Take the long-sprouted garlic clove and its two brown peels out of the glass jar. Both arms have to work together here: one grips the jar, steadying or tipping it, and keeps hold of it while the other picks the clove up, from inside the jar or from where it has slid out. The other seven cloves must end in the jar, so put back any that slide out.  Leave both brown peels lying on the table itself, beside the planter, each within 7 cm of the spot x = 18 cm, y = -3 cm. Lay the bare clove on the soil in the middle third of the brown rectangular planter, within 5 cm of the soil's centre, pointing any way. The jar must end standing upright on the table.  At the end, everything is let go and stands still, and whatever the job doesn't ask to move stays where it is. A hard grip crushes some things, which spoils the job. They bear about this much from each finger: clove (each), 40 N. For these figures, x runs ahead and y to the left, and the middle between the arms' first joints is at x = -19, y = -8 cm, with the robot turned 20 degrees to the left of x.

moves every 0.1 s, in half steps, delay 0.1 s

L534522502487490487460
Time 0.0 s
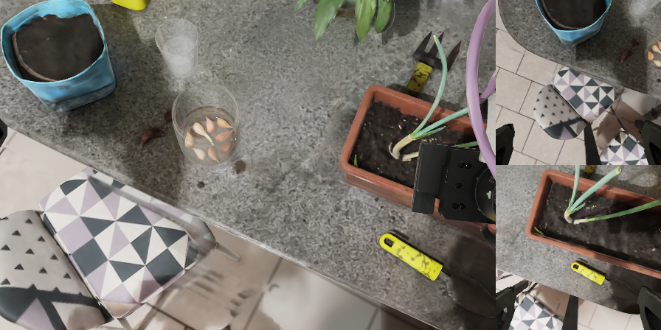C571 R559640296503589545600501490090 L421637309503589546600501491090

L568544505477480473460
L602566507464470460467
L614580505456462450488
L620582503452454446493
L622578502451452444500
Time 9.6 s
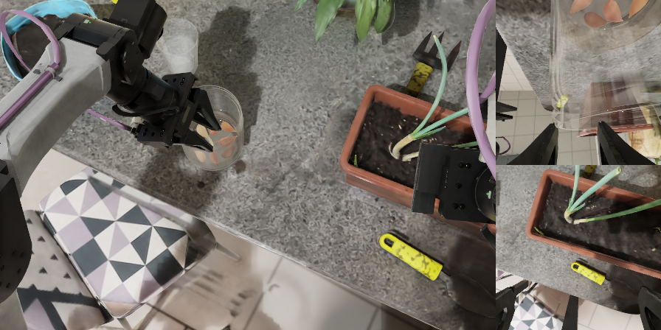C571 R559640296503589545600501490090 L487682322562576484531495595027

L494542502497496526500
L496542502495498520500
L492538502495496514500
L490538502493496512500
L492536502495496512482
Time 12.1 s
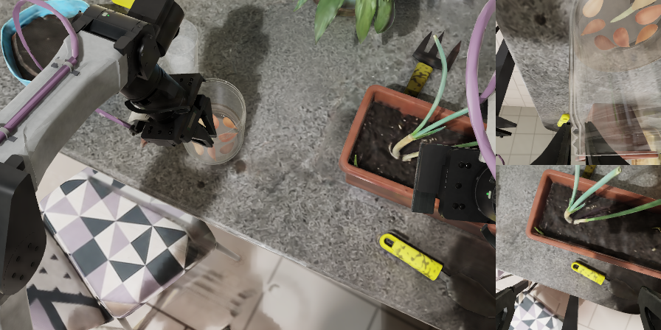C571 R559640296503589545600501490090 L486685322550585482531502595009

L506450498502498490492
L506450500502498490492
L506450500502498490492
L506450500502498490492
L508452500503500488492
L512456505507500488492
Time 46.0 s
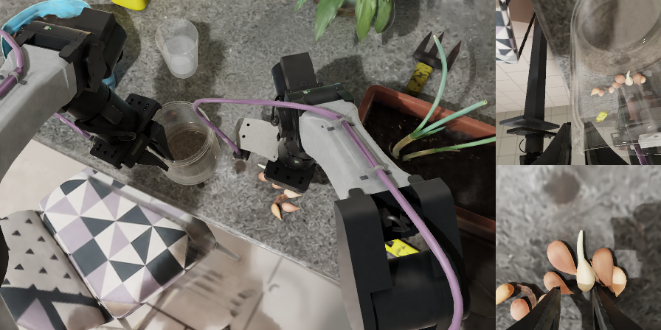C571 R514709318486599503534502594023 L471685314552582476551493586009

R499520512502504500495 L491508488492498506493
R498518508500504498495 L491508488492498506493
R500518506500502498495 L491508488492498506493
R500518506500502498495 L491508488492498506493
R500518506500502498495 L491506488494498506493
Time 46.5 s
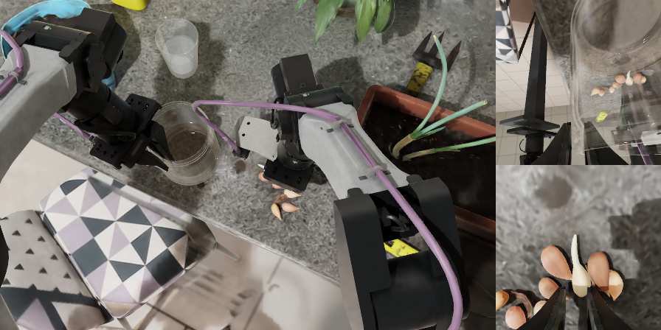C571 R514710319486599505536501593013 L471685313552582475551493586009

R500516502498502498495 L491508488494498506493
R500510500 L492508490494498506493
R500508496 L492508490494498506493
R500506496 L492508490494498506493
R500506496 L491508488494498506493
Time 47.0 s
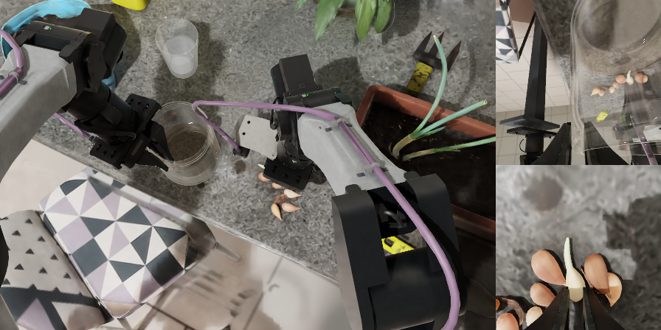C571 R514711320487599506537500593009 L471685313552582475551493586009

R500482496 L492508490494498506493
R500458496 L492508490494498506493
R500436496 L492508490494498506493
R500418498 L492508490494498506493
R500416504 L492508490494498506493
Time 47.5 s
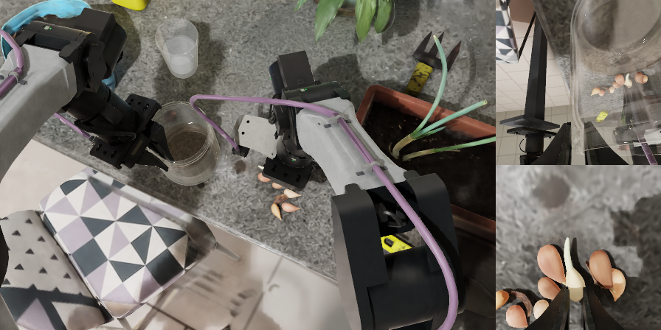C571 R514708319488599501536503593009 L471685313552582475551493586009

R500416504506500502500 L492508490494498506493
R500428502508500504500 L492508490494498506493
R500436504510500504500 L492508490494498506493
R500446506510500504500 L492508490494498506493
R498450508512500503500 L492506490494498506493
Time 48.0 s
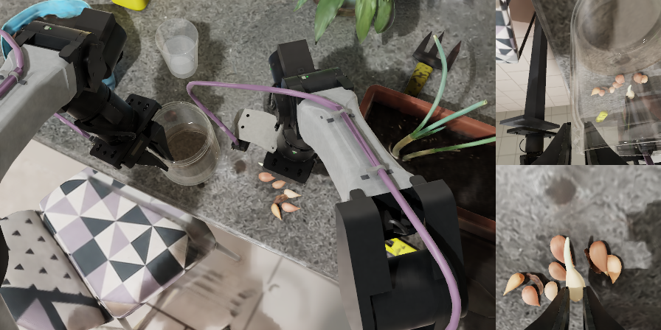C571 R514704318488599499537505593009 L471685313552582475551493586009

R499450512512500503500 L492508490494498506493
R499450512512500503500 L492508490494498506493
R499456512512500503500 L492508490494498506493
R498470510508500504500 L492508490494498506493
R500488504 L492508490494498506493
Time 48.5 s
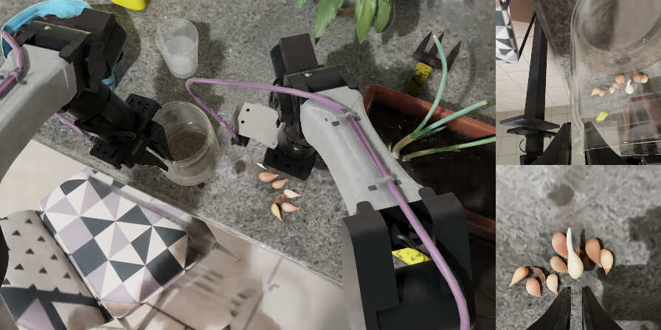C571 R514698320487599504537501593008 L471685313552582475551493586009

L492508490494498506493
R500504500 L492508490494498506493
R500504500 L492508490494498506493
R500504500 L492508490494498506493
R500504500 L491508488494498506493
L492508490494498506493
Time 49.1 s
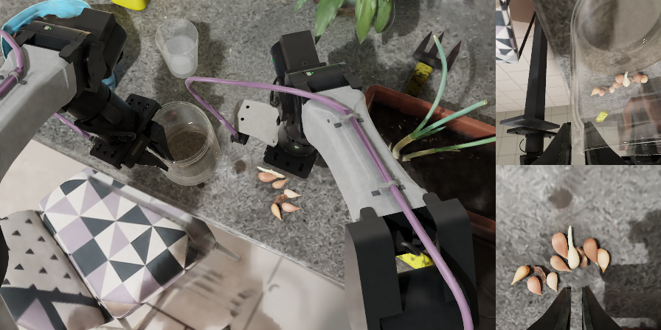C571 R514697320486599504536501593008 L471685313552582475551493586009

R500504500 L492508490494498506493
R500504500 L492508490494498506493
L492508490494498506493
R500504500 L492508490494498506493
R500506500498516496500 L492508490494498506493
R498508500496532492500 L492508490494498506493
R500510500493548488492 L492508490494498506493
R500512498491556486492 L492508490494498506493
R500516496487558483500 L492508490494498506493
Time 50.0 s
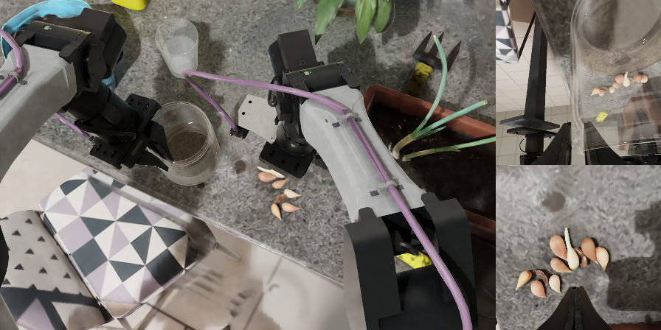C571 R513697320489599505551501586000 L471685313552582475551493586009

R504520494485556481500 L492508490494498506493
R506524492481550477500 L492508490494498506493
R505528488479546473500 L492508490494498506493
R507532486473534469500 L492508490494498506493
R507536482468524465500 L492508490494498506493
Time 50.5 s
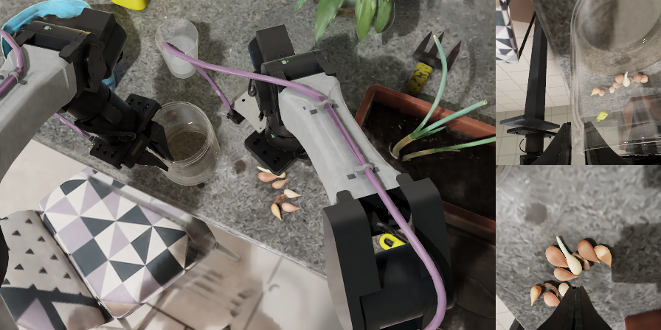C571 R512700321499600497573503568000 L471685313552582475551493586009

R509536480466516465500 L492508490494498506493
R513534473466510467500 L492506490494498506493
R517532471475506473500 L491508488494498506493
R517530473483504481500 L492508490494498506493
R517528477489502484500 L492508490494498506493
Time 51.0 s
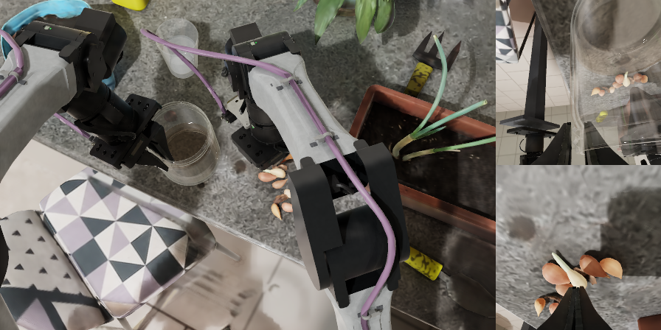C571 R511707321510598482578504563000 L471685313552582475551493586009

R513530483491500488500 L492508490494498506493
R511532483491500488500 L492508490494498506493
R511532483494500490500 L492508490494498506493
R517526483493498488500 L492508490494498506493
R521522483493496488500 L492508490494498506493
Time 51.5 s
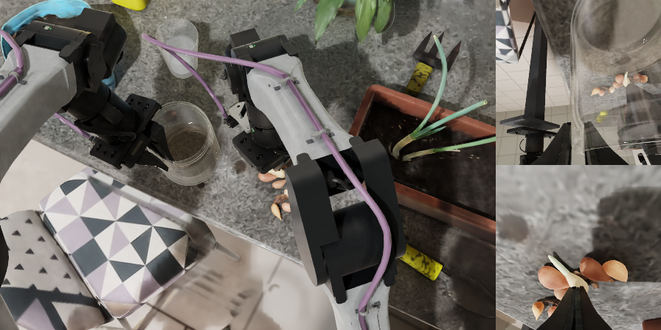C571 R512709320511597480578504562000 L471685313552582475551493586009

R527516485491492486500 L492508490494498506493
R533516482489490484500 L492508490494498506493
R539516480487486485500 L492508490494498506493
R543516478483486483500 L492508490494498506493
R543514476483486483500 L492508490494498506493
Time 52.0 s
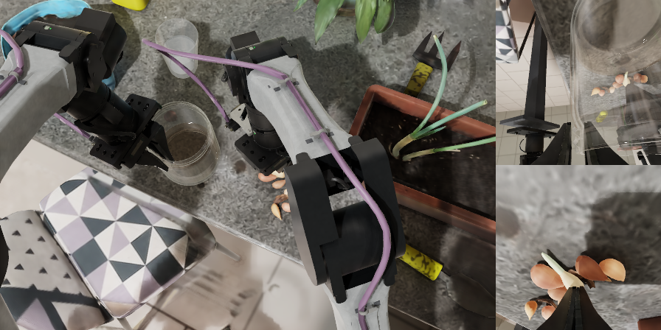C571 R513709320515597480575502566000 L471685313552582475551493586009

R543514476483488483500 L492508490494498506493
R539510480485490485500 L492506490494498506493
R535508480487492487500 L492508490494498506493
R529500483489494488500 L492508490494498506493
R523492485491494488500 L492508490494498506493
